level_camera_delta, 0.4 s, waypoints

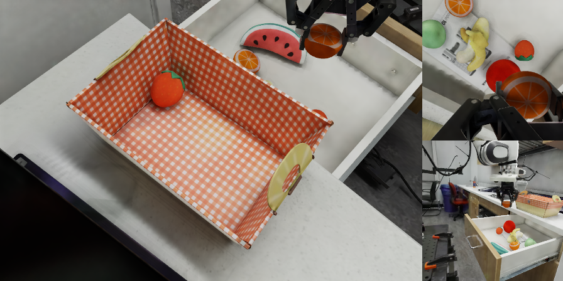R 170 463 390, -2 99 -12, 98 0 -18, 50. Camera 519, 2 89 45, 100 -2 0

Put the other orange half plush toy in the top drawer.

R535625547509483511459
